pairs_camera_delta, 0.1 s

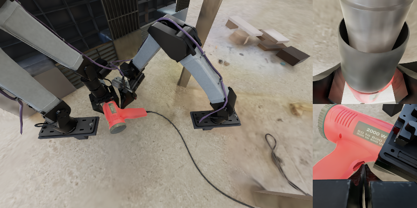R -176 15 584, -51 84 -21, -85 -44 29, 0. L -235 25 586, 10 56 83, 86 -46 21, 70. Camera 572, 4 -53 -85

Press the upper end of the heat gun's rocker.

R: position x=+1 y=-20 z=+17 rotation rx=+2.3 ry=+0.6 rz=+2.1 | L: position x=+0 y=+5 z=+12 rotation rx=+0.4 ry=+0.0 rz=+0.2 grip=-40
